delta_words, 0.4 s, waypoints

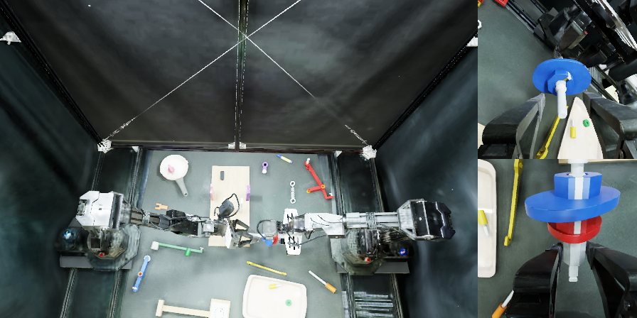R 181 1126 230, -27 96 0, 1 0 100, 22. L 81 1098 230, 97 26 -1, 18 -70 -69, 42. Camera 1249, 2 90 43, 100 -2 0

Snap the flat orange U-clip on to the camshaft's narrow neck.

R right 1 tipaway 0 close 22 L left 8 down 1 away 1 tipaway 0 close 1
